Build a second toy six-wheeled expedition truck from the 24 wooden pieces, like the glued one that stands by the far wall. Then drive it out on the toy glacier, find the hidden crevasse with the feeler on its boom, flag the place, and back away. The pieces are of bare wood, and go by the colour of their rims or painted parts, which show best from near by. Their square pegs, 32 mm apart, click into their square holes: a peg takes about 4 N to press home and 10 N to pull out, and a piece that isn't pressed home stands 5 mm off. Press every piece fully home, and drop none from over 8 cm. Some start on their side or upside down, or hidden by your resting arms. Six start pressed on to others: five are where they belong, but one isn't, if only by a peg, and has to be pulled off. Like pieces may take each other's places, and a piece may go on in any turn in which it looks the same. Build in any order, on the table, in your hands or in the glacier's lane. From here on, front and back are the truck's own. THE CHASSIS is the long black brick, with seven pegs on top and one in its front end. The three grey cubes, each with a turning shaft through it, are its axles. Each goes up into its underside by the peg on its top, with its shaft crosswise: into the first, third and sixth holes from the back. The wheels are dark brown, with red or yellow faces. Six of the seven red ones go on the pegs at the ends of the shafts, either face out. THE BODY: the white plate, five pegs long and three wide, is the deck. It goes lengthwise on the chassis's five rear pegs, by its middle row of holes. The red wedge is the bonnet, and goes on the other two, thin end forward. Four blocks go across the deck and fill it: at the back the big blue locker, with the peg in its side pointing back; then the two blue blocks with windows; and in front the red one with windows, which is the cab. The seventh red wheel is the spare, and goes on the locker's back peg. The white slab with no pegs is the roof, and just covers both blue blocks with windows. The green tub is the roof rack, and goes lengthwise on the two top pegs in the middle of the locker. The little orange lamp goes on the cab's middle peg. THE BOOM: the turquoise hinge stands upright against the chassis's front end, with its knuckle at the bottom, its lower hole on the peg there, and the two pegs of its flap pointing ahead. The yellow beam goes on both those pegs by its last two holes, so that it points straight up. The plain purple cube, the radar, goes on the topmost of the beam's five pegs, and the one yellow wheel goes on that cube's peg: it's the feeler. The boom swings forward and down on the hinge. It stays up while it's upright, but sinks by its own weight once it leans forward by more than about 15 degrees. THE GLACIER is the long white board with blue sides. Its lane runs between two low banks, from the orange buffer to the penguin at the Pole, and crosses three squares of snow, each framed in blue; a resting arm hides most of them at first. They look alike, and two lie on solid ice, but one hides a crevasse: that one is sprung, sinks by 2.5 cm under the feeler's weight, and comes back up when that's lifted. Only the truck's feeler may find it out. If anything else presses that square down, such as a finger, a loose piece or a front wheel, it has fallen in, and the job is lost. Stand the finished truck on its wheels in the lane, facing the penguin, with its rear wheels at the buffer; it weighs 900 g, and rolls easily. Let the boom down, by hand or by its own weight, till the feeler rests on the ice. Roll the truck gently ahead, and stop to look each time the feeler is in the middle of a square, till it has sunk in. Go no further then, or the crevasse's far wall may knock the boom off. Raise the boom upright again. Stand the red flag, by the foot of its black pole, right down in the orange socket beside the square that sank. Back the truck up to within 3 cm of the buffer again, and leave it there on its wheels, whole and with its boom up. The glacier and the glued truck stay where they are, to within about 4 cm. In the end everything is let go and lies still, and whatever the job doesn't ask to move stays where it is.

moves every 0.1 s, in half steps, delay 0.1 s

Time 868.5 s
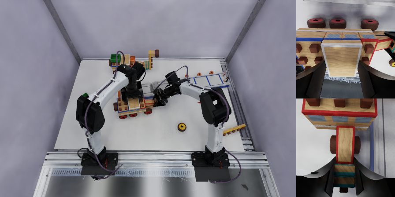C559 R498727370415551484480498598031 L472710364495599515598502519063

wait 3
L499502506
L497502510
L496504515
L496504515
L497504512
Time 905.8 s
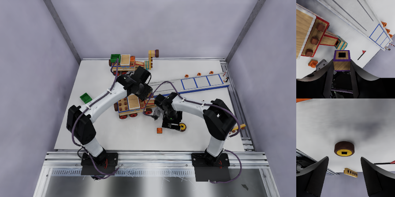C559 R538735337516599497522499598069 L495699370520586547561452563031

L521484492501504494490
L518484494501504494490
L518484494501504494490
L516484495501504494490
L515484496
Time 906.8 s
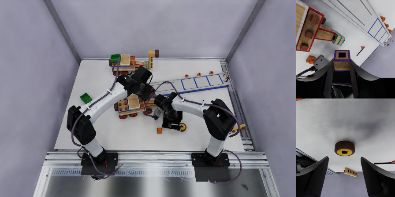C559 R538735337516599497522500598069 L498697368524586546561450561031

hold
R508514497
R514524495
R515528494499500498500
R515528496
R510524503
R510526503
R510526503
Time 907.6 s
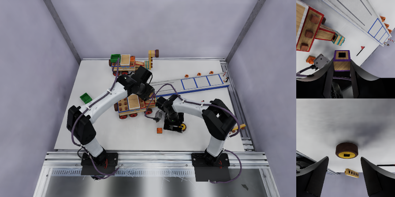C559 R541738335518598495522501598069 L498697368524586546561450561031

R508520504
R506520505
R508522504
R508520504
R507516502
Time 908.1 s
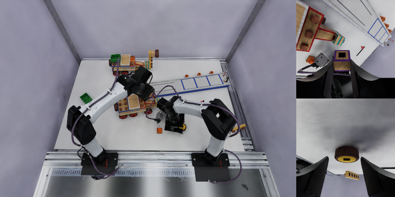C559 R542741335518598495522501598069 L498697368524586546561450561031

R504510505
R504508505
R502508503
R504508502502500499491
R504506502502500499491
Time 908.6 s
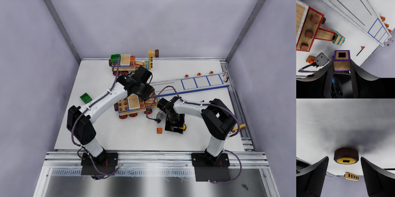C559 R542742335517598495521501598068 L498697368524586546561450561031

R504504502502500499493
R502502503
hold
hold
R502500499500500500460
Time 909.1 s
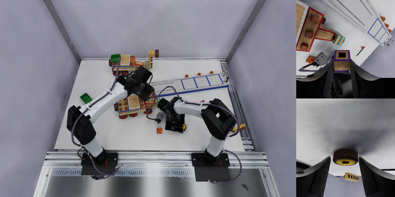C559 R543743336517598496521500598060 L498697368524586546561450561031

R502500499500500500460
R502500499500500500460
R502500499500500500460
R502500499500500500460
hold
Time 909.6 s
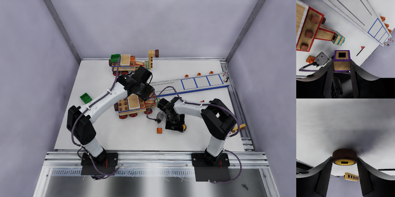C559 R543743336517598496521500598051 L498697368524586546561450561031

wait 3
R500476500
R498452501502500503490
R469426523523500521490
R439400548544500542490
R407386569562498561490
R391382578571498572490
R385386573573496575490
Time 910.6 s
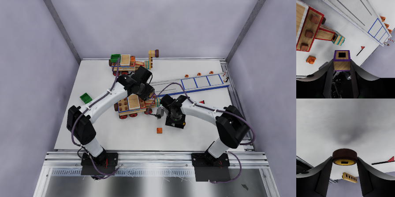C559 R538731340501599514522486597051 L498697368524586546561450561031

R388390563569496576490
R393386554566498576490
R392372555566498578490
R392358553564498580490
R394346549564496582490
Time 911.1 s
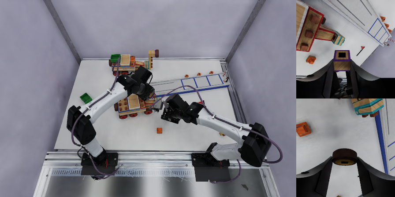C559 R524714348464580548529461587051 L498697368524586546561450561031

R400356547555496574490
R405366546547496567490
R414404549530498547490
R423438547518498531490
R439460535510498520490
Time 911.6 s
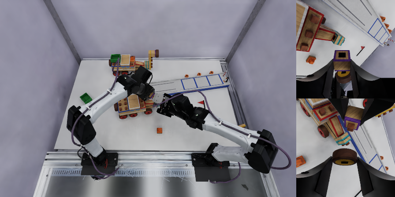C559 R512700356443552564541451577051 L498697368524586546561450561031

R452456526509498518490
R457432519512498523490
R459422518515498526490
R460424517513498525490
R462426516512498523490
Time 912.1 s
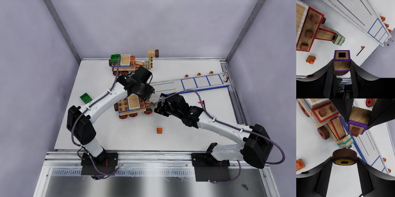C559 R510703357444554563540452578051 L498697368524586546561450561031

R465434513511498522490
R473456507507498517490
R486484501503498508490
R492502496
R498508497
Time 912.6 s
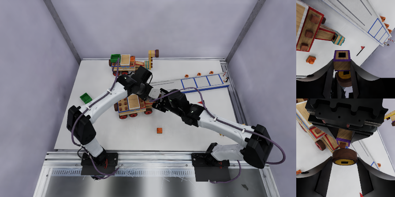C559 R506693360439544566546451574051 L498697368524586546561450561031

R500508497
R502508499
R502508499
R502506499
R502506499
R502506499
R502504499
R502504499
R503504500
R502504499
R502504499
R502504499
R502504499
R503504500
R497504502498500497490
R492506503495500496490
R488504507
R486494511
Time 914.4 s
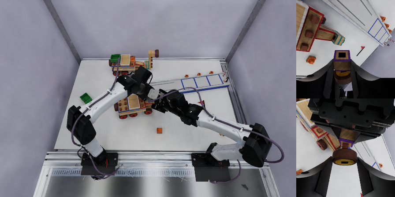C559 R505696360440547565544452576051 L498697368524586546561450562031

R484476512505500506490 L508500491499502498490
R482464513508500511490 L519500481494506495490
R482470506506498511490 L521496485497506492490
R478474501504498509490 L523490488498506491490
R476478498503496510490 L525486494502506489490
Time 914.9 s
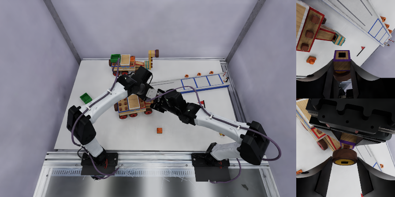C559 R504697360440548564543452576051 L498697368523586546561450562031

R475482496502494509490 L529478499502504486490
R478484497500494510490 L533474501504504485490
R478486494499494508490 L537470503504504482490
R486490501500496507490 L532474496503506483490
R492494506501500504490 L527480490500508487490
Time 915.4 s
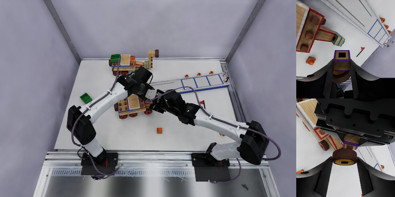C559 R503697360439548563542453577051 L498697369523585547561450562031

R500498510501502502490 L525480487499508488490
R506504511500504500490 L524480485499508488490
R507508510 L525478484498508487490
R509512508498506497490 L525476484498508487490
R504510509508506507490 L525478484498510487490
R502508509515508516490 L525480484498510487490
R500506510523512525490 L526480481496510488490
R496496508529512533490 L527482480495510486490
R492484509533512535490 L529482479495510486490
